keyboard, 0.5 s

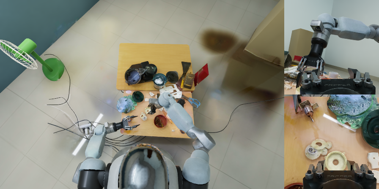R 46 1327 370, -37 93 0, 2 1 100, 52. L -34 1231 265, 96 -14 24, 22 -16 -96, 69. Camera 1354, 0 93 36, 100 0 0

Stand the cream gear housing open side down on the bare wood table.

R> a3 r57 s14 k12 e6 j10 x11 L> x1
